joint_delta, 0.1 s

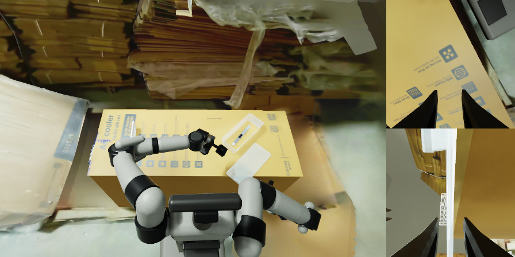R joints 9 71 -44 -80 120 11 -74, 295 -299 2, 81 59 1, 1 1 -100, 26. L joints -64 27 -74 -118 -19 49 -77, 374 -45 222, 3 -6 -100, -86 51 -6, 26. Camera -155 47 1221, 55 -3 -83, -2 -100 2

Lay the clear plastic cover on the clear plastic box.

R497504498490498497507474 L500500500500500500500501
